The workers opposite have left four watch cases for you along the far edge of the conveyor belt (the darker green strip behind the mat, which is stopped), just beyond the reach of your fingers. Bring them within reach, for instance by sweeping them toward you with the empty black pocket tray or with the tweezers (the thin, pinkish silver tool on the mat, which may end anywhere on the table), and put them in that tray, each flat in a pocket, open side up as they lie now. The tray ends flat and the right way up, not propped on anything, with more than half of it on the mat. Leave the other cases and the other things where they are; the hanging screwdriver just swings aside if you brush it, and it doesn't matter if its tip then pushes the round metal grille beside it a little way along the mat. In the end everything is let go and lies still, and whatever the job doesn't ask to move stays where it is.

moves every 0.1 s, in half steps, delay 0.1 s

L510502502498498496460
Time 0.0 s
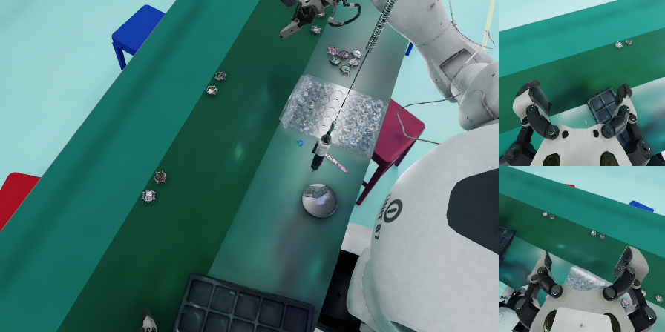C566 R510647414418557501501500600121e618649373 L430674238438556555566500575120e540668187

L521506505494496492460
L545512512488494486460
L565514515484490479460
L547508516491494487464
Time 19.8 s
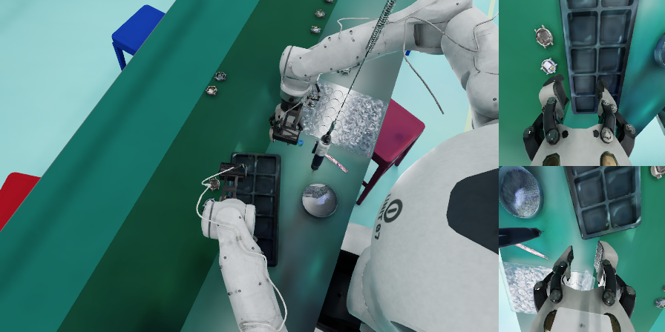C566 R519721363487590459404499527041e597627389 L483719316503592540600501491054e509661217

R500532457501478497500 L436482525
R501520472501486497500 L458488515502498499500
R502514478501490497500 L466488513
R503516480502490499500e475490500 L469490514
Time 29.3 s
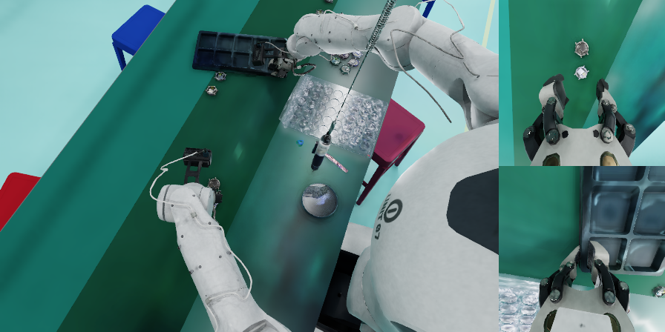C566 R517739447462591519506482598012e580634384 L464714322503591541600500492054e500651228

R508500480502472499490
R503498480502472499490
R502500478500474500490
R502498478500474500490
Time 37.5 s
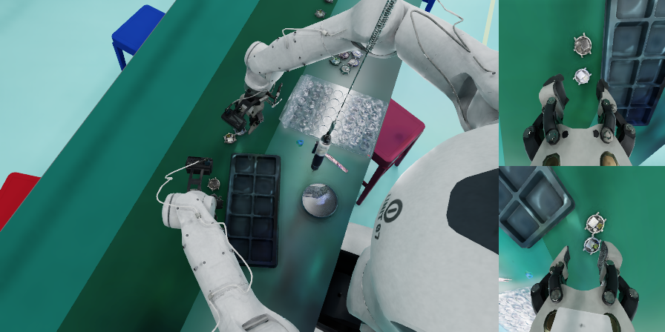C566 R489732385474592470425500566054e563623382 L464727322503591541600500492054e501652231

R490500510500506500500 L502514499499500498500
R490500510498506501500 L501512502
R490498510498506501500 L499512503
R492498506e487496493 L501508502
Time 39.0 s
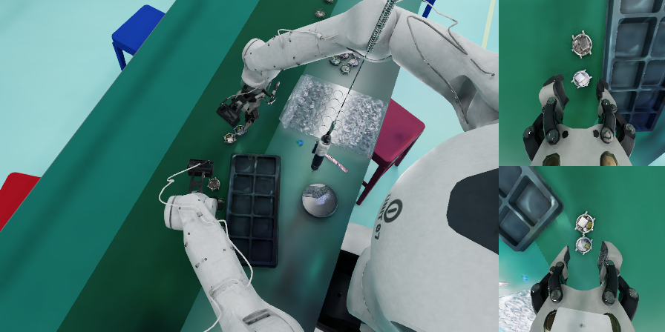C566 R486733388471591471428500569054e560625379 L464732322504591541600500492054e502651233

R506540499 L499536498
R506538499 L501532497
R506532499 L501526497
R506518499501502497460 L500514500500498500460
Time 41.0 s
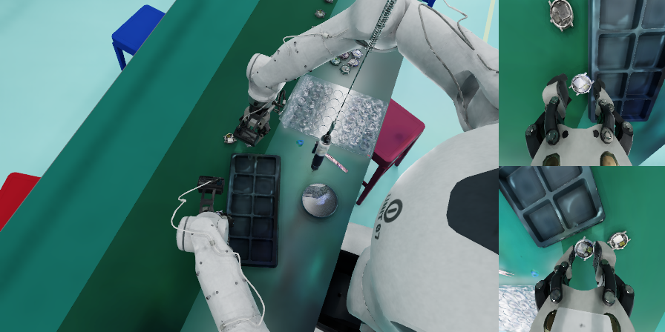C566 R497733371483592464409500542035e563619383 L473731309503591541600500492044e506659214

R526500459500478500490 L532504454499498498490
R525500462500480500490 L531502456e528516454
R527500461500476500490e490482498 L531500456
R525500462499478498490e486482496 L530504455
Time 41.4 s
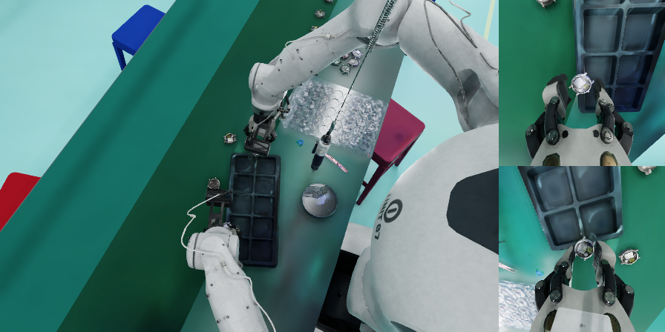C566 R502733362490591461403500526035e563617383 L479731299503591541600500493044e510661204

R515500481502486499490 L517502473
R511500483500490500490 L514502479
R512500480500488500490 L513500477
R512500480500488500490 L515502476
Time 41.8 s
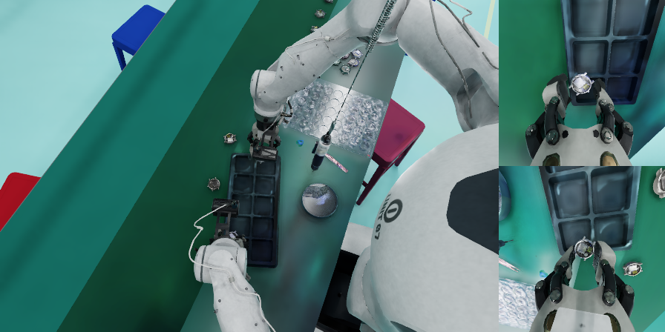C566 R506733358494592461401500516035e562615383 L483732294503591541600500493044e513662198

R509500484500490500490 L512502480
R507500487500492500490 L510502485
R508500489500494500490 L507500487
R508500489500494500490 L507500487
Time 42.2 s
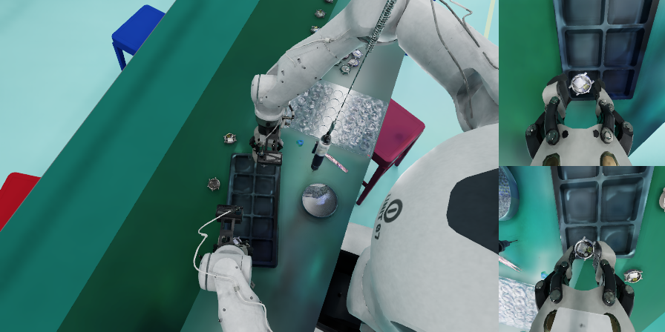C566 R507733355496592460401500510035e561614382 L485732291503591541600500493044e514662194

R506500490500494500490e488488495 L507500487
R506500490500494500490e486488494 L507500487
R504500495 L505500493
hold
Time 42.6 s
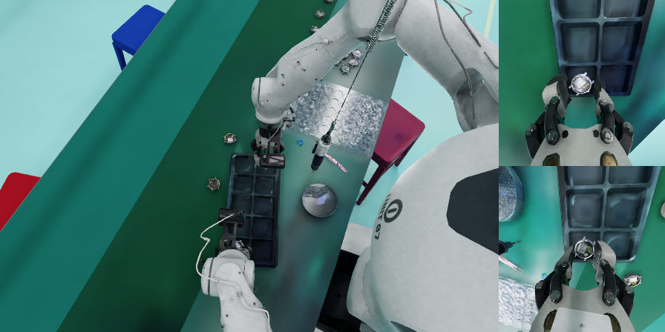C566 R508733353498592460400500507035e560613382 L486732288503591541600500493044e515662192

hold
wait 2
R500506500 L499506503
R501512497 L500510504
R504520495 L502516504
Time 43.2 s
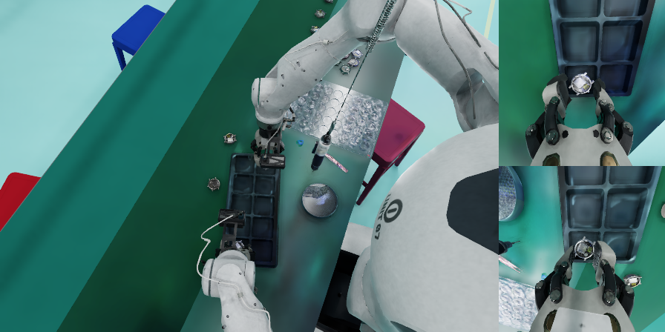C566 R508734353497592460400500506035e560614381 L486733289503591541600500493044e515662192

R505524497 L502520504
R504522498 L503518501
R502518499 L503514501
R502510499500502500514 L503508501500500500514
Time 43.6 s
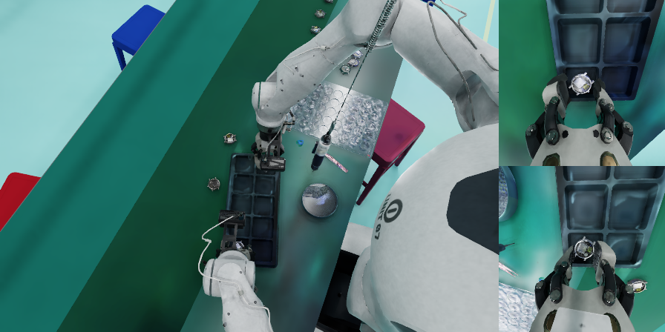C566 R509738353498592460400500506035e559616381 L486736289503591541600500493044e515662193

R502504499500502500509 L503504501500500500506
R501502497500502500506
hold
hold
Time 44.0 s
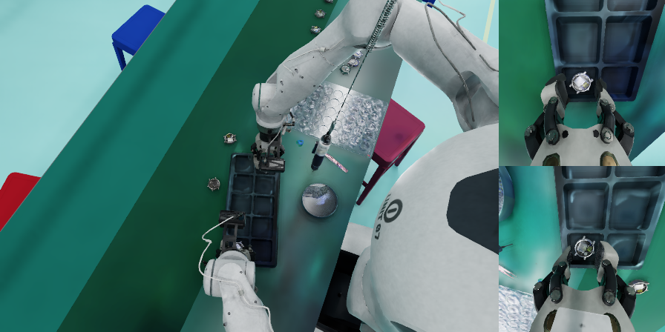C566 R508738353497592461400500507043e559616381 L486736289503591541600500493048e516662193

hold
R502486499 L503498501
R502470499 L503494501
R492462506500506500513 L503488501
R484464513500514500513 L500482500
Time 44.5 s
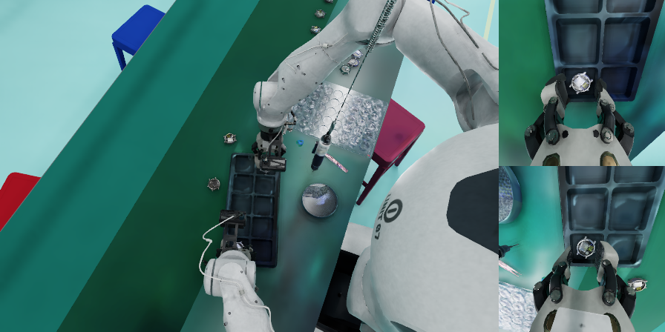C566 R509734353497592460400500509047e560614382 L487735289503591541600500493048e516662193

R473478521500524500508 L496474497
R467490527500532500500 L495468496
R464498530501536502500 L495462491
R467502531501538502500 L494458489
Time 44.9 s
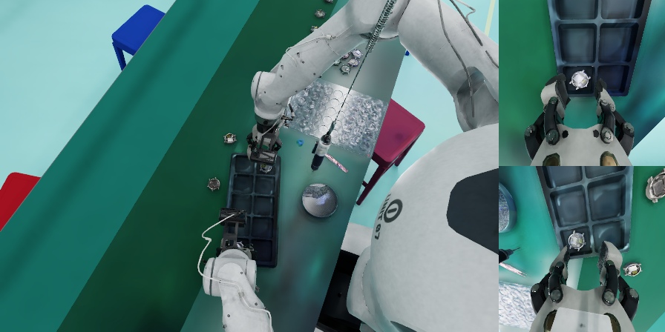C566 R502731357488592462405500531055e562613383 L486729289503591541600499493048e515661191

R467502531500538500500 L493458483501496502500
R465500532500538500500 L493458479
R465500532500538500500 L496460471500496500532
R467500531500538500500 L494460467500494500532
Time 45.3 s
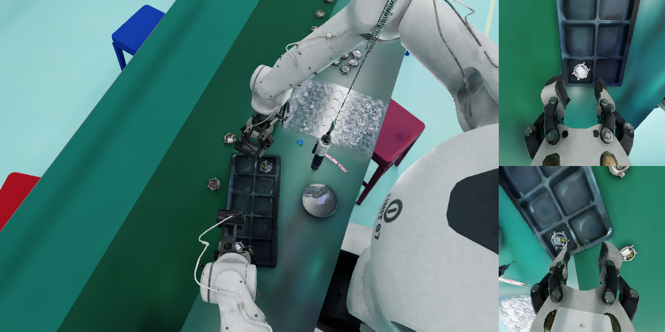C566 R495731364477591466417500556055e563615384 L486721285502591542600500496060e515659186

R467500531500538500500 L493462465498494501520
R467500531500538500500 L493462465498496501500
R467502531502538499500e507520501 L494464467500496500500
R466502529500538500500e506522499 L491466466500494500500
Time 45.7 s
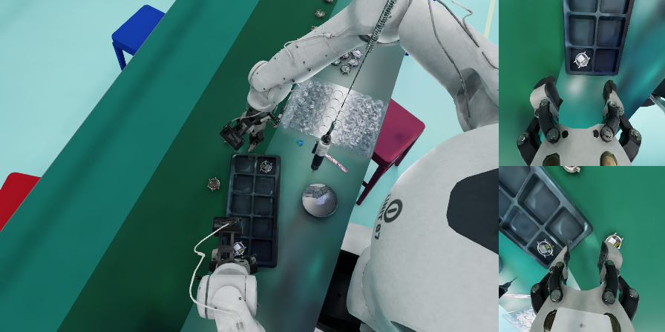C566 R488731370469592475436500577055e564617383 L485714278501591541600500499080e515657180

R466500525498536501500 L494470472
R473500526500530500500 L495476478501496502500
R477500517500522500500 L496484484e486476478
R482500514500518500500 L499490489e482476483
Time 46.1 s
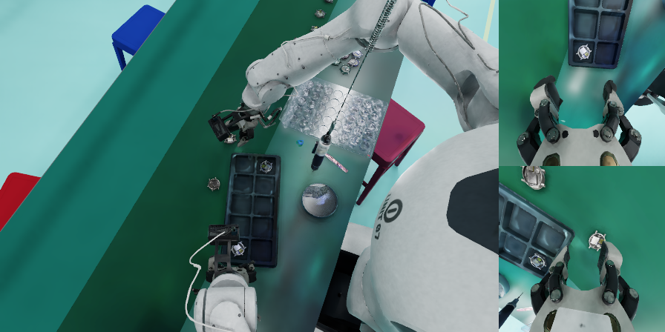C566 R482731375464592482456500590055e564619383 L484709273499591542600499503080e515654175

R485500510500516500500 L495490491
R488500511500514500500 L497492495
R489502508500512500500 L497492495
R489502508500512500500 L497492495
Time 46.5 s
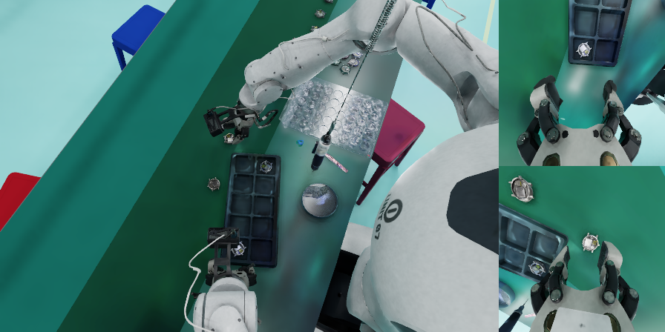C566 R479731378462591486466500594055e563620382 L484708272499591542600500502080e513651173

R489500508500512500500 L497492495500498500500
R490500510500512500500 L499492494e485482490
R494500506500506500500 L499496494e485484492
L496496497
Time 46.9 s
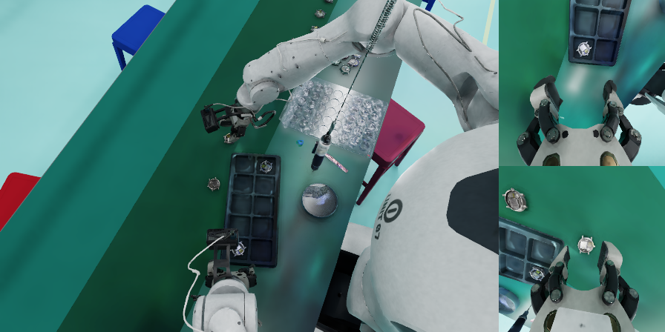C566 R477731379461591488472500596055e562621381 L484707271499591542600500503080e512650172

hold
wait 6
R500510500
R503520501
R504532503
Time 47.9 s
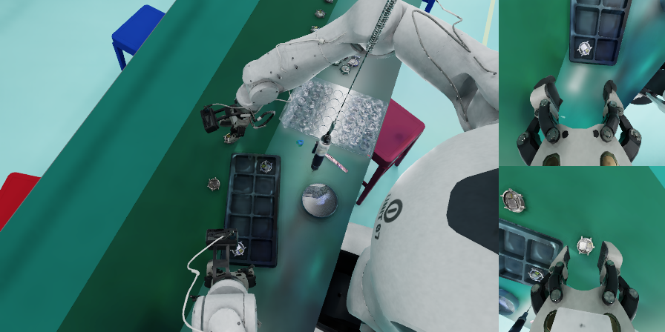C566 R477733379461591488472500596055e561623380 L483706271499591542600500503080e511649172

R504538503
R504534503
R503526501
R503514501502500499460
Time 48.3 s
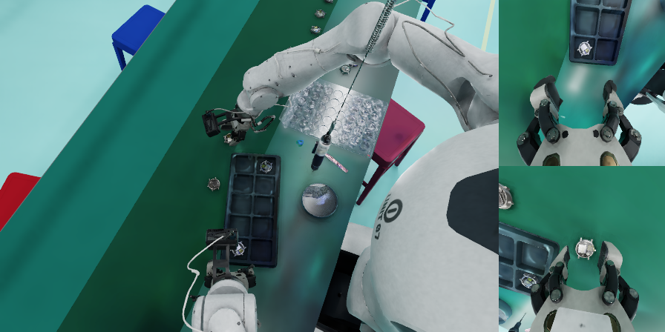C566 R477739380461591488473500596055e560626378 L483706271499591542600500503080e511649172

R502506499502500499460
R501500502500500500460
R502500499500500500466
R501500502500500500466
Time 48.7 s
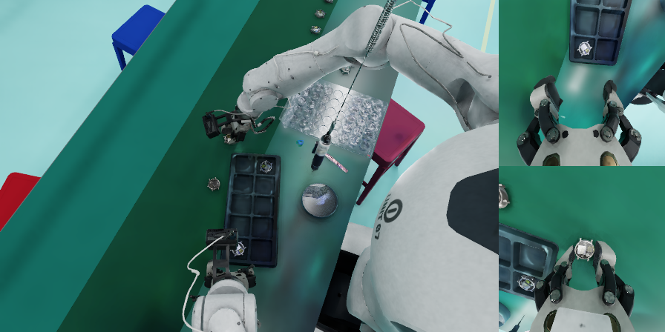C566 R478740379461591489472500596035e560627378 L483706271499591542600500503080e511649172

R501500502500500500467
R501490502
R501480502
R502464495500504500490
R502454487500506500490
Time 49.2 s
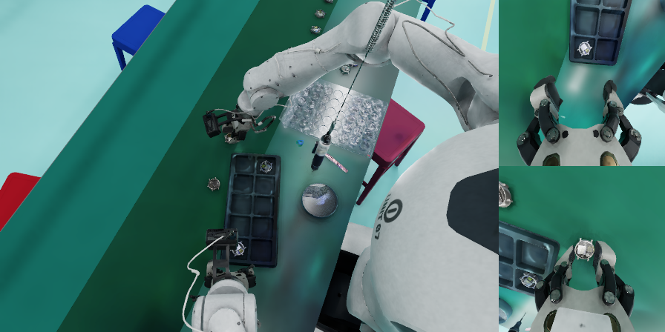C566 R479737380462592490474500597035e561625380 L483706271499591542600500503080e511649172

R513466464499512503490
R520482449499520503490e535496520
R531496429497522499490e533508514
R528500433497522499490
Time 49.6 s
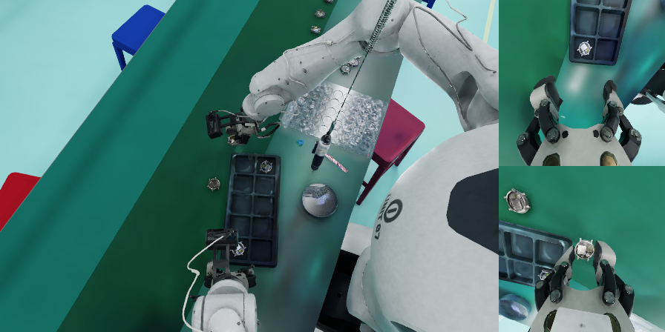C566 R482733372460592496488499599035e566622383 L483706271499591542600500503080e511649172

R526502439496518500490
R513500466498510501490
R511500474498508501490
R511498474498510501490
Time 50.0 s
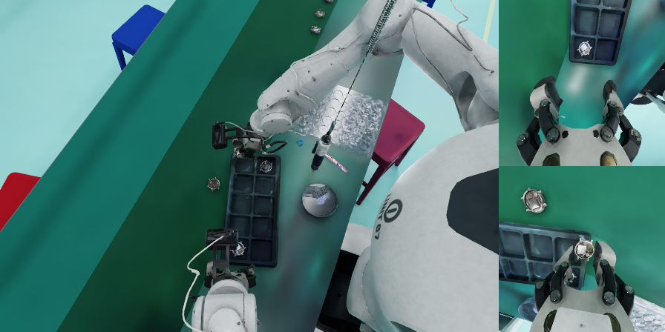C566 R486733364460592500498499600035e569623384 L483706271499591542600500503080e511649172

R513500468498508501490
R510500476500506500490
R508500480500506500490
R505500484498506501490
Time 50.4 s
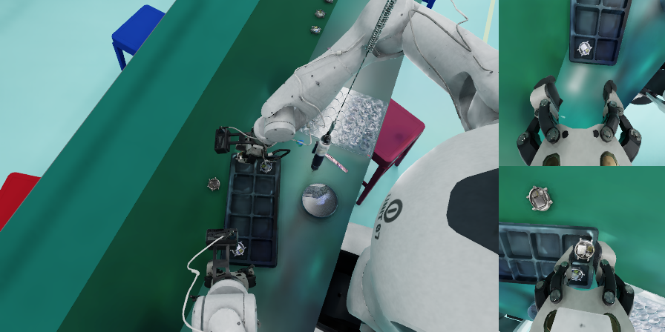C566 R489733360460592502504499600035e569624384 L483706271499591542600500503080e511649172

R504500482498504501490
R506500486500504500490
R505500484500506500490
R502498487
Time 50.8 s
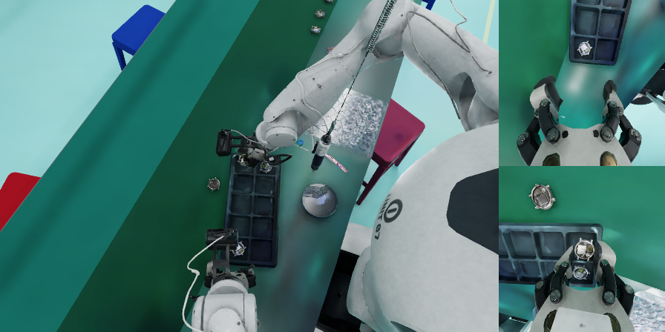C566 R490734357460592504508499600035e570625384 L483706271499591542600500503080e511649172

R500498491
hold
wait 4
R498506496
R495512496
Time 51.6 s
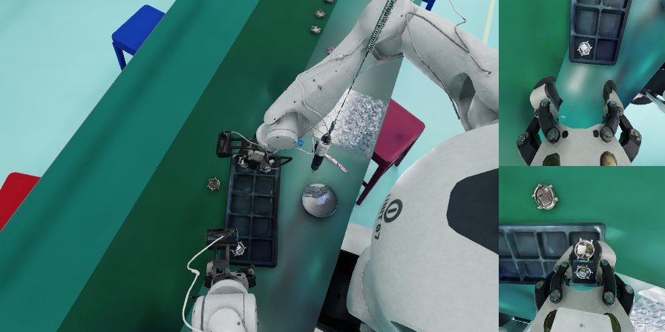C566 R490734356460591503508500600035e569626384 L483706271499591542600500503080e511649172

R496520497
R497522499
R500520500
R500516500
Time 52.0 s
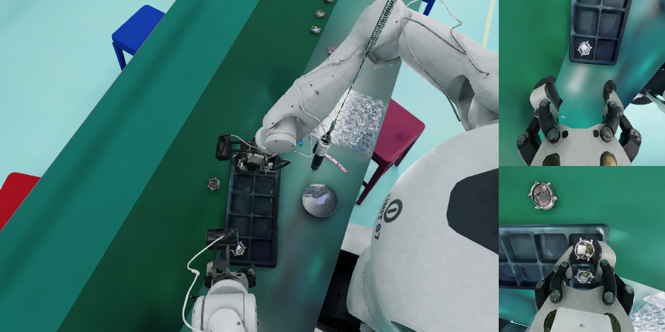C566 R489737355460591504508500600035e568628383 L483706271499591542600500503080e511649172

R500508500497500499514
R500502500497500499509
R499500503500500500506
hold
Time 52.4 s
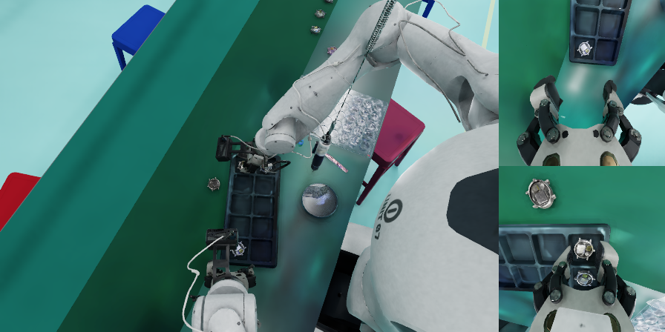C566 R489738355460592503508501600043e568628382 L483706271499591542600500503080e511649172

hold
hold
R500486500
R500470500
R481462490501500502513
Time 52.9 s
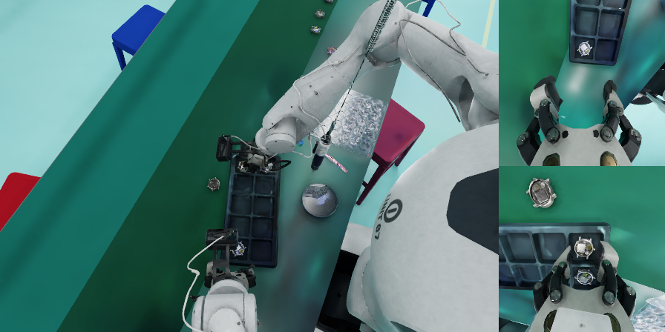C566 R490736355460592502508501600043e567627382 L483706271499591542600500503080e511649172

R465464480501500502513
R447476465498498501508
R436490461
R439496462
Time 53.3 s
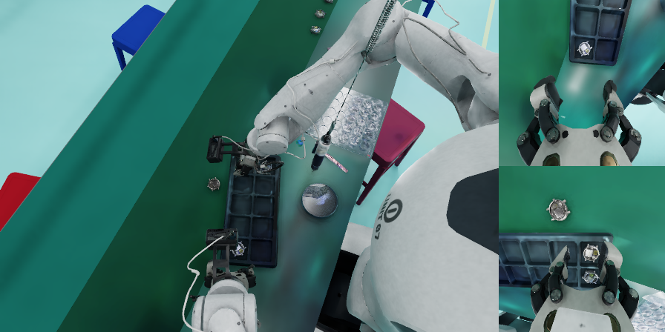C566 R481732350460592502507501600055e563627380 L483706271499591542600500503080e511649172

R463498472e477518478
R471500479e483518482
R471502479
R470500477
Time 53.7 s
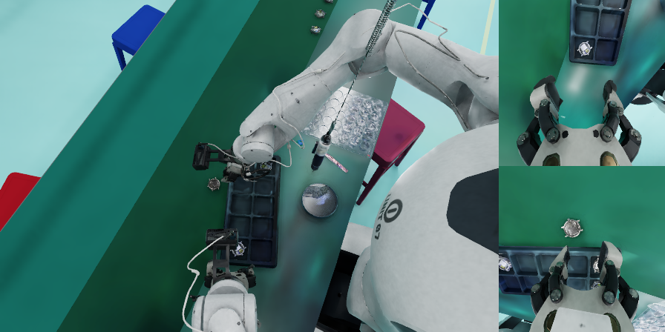C566 R473731344460592502507501600055e557629375 L483706271499591542600500503080e511649172

R477500483
R482502487
R484500488
R487500489
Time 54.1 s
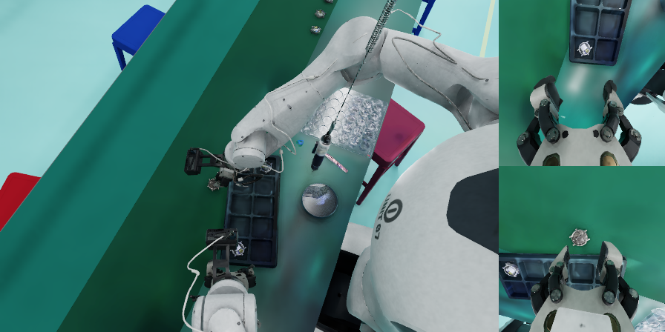C566 R469731342460592503507500600055e553630372 L483706271499591542600500503080e511649172

R488500490
R488500490
R488500490
R491500491
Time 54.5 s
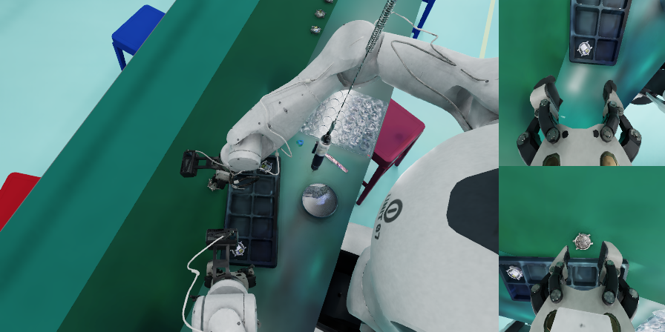C566 R466731340460592503507500600055e552631370 L483706271499591542600500503080e511649172

R497502495
hold
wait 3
R499510498
R497520499
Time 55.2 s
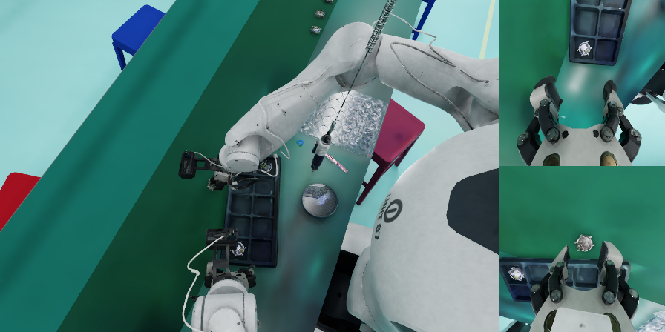C566 R466732340460592502507501600055e551632369 L483706271499591542600500503080e511649172

R499530498
R500536500
R502534499
R503528501
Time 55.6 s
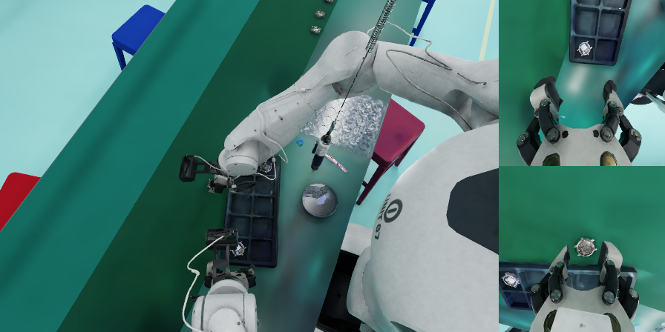C566 R465738339460592502508501600055e550634366 L483706271499591542600500503080e511649172

R503514501502500499460
R503506501502500499460
R501502502503498501460
R501502502501498502460
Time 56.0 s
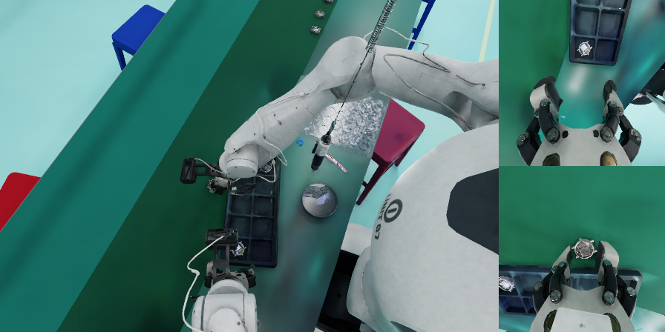C566 R465740339460592502507500600044e550636365 L483706271499591542600500503080e511649172

R501502502500500500460
R504490503
R503476501
R507460501
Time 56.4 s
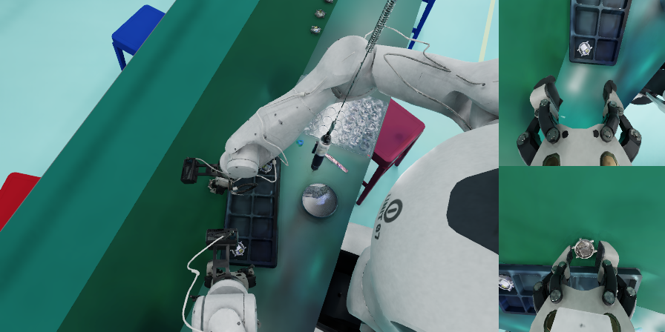C566 R467739339461592503507500600044e551634367 L483706271499591542600500503080e511649172

R516454501
R541470501
R556488500
R556500500e543506529
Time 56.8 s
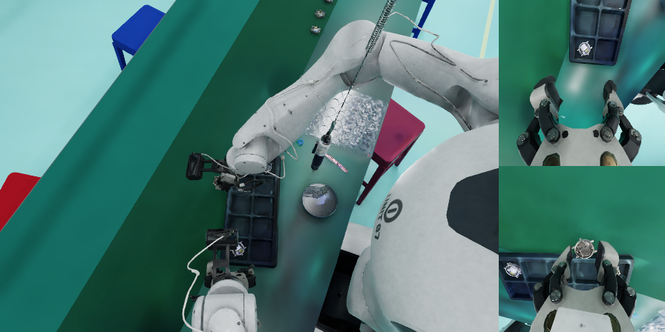C566 R474733339460592503508500600044e555632373 L483706271499591542600500503080e511649172

R546500498e537510523
R538500495
R530500497
R524500499
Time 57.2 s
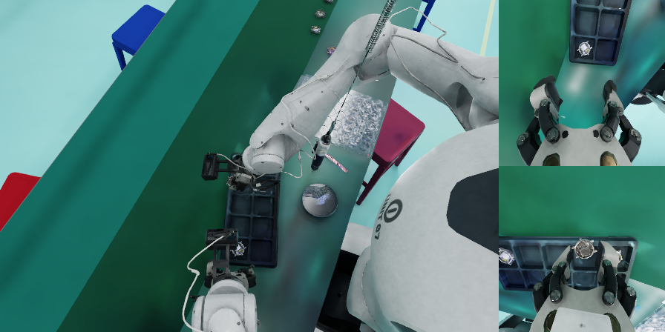C566 R482733339460592503507501600044e561632377 L483706271499591542600500503080e511649172

R522500499
R518500500
R514500501
R513500500
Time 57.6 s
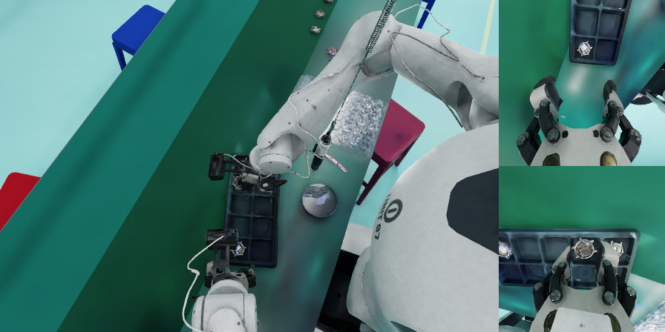C566 R486733339460592502507501600044e564632379 L483706271499591542600500503080e511649172

R513500500
R513500500
R509500500
hold
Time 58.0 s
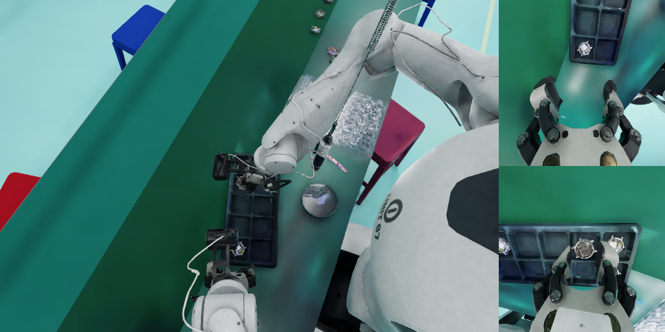C566 R489733339460592502507501600044e566632379 L483706271499591542600500503080e511649172

hold
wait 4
R498510501
R496520500
R496524497
